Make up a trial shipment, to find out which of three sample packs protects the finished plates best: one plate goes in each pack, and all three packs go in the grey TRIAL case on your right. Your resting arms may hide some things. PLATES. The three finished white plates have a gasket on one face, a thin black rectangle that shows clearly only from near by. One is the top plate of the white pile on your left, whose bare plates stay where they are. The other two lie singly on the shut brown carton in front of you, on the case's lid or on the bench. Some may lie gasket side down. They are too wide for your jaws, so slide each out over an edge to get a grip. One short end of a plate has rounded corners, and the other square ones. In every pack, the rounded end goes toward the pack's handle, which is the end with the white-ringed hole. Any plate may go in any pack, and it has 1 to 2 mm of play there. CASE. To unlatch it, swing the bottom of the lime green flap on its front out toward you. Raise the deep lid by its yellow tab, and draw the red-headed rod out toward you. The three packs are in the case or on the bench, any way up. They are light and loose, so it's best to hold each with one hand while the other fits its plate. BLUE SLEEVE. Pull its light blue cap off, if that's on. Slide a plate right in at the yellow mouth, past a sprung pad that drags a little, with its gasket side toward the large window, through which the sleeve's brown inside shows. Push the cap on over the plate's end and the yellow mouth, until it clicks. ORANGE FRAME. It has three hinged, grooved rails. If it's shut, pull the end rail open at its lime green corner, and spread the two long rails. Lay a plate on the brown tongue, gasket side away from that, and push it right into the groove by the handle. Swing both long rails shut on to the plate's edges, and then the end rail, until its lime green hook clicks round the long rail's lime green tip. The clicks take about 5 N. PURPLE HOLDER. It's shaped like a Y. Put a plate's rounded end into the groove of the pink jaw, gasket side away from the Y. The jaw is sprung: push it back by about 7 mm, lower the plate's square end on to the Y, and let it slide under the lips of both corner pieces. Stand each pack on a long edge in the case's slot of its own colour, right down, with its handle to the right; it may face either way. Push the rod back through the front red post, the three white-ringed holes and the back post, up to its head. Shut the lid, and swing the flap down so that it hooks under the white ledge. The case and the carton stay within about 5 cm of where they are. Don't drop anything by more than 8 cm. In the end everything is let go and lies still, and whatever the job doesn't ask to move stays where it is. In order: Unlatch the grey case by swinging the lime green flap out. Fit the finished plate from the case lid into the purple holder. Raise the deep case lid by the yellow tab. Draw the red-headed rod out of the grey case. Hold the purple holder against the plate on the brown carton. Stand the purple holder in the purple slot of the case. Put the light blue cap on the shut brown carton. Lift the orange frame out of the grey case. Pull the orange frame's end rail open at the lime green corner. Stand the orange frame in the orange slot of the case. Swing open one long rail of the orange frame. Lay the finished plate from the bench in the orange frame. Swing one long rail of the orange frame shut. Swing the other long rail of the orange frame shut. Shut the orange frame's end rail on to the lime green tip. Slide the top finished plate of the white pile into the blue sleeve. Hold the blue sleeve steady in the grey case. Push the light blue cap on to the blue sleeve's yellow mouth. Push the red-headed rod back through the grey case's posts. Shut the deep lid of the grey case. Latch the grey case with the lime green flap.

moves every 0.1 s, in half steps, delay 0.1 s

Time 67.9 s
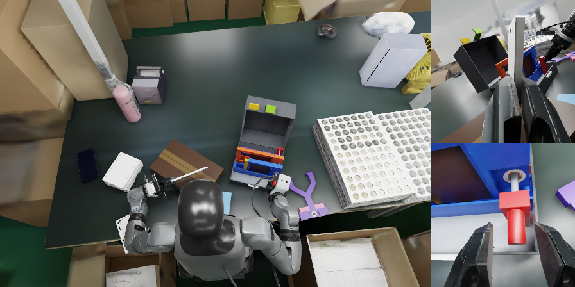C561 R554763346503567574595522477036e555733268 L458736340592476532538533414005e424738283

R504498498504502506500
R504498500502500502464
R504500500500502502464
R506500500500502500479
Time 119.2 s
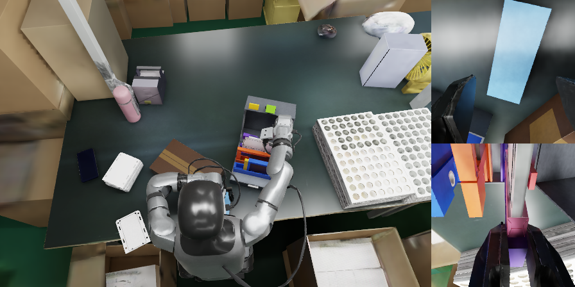C561 R565741376522597497523497597014e545690331 L501763325518598488402517491070e446716327

L505506514508510508500e521470513
L506508508504510508500
L506510508504510508500
L508506508506510506500
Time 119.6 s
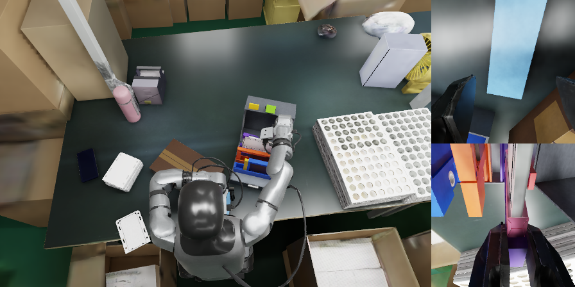C561 R565740376522597498523497597014e545690331 L501764327512599491401511499070e450713329

L505506512506510508500
L505504512506510508500e524480507
L505506514508510508500e526476507
L508506510506510508500
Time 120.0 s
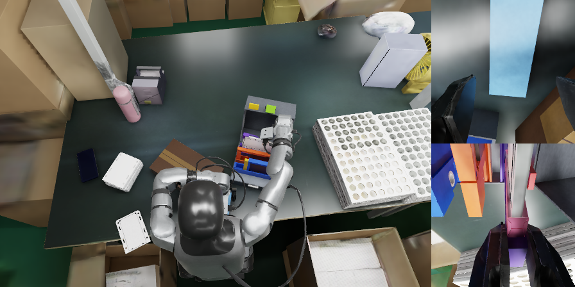C561 R565740376522597498523497597014e545690331 L502765328506600493400506506070e453711330

L506508508504510508500
L506504510504508506500
L506502508
L506500506
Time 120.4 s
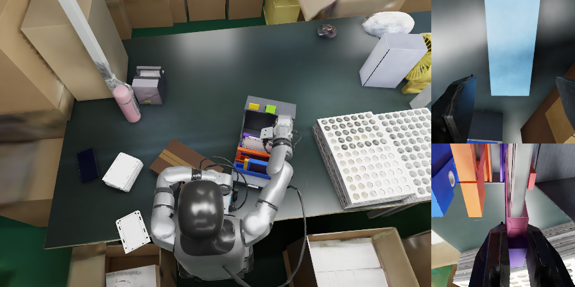C561 R565740376522597498523497597014e545690331 L503767328501600495401502513070e457709331

L506498506
L506498506
L506498506
L504498504
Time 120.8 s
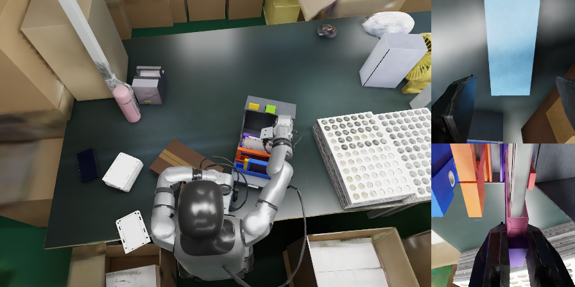C561 R565740376522597498523497597014e545690331 L503767329501600495401501513070e457709331

L504498502
L504498502
hold
hold
hold
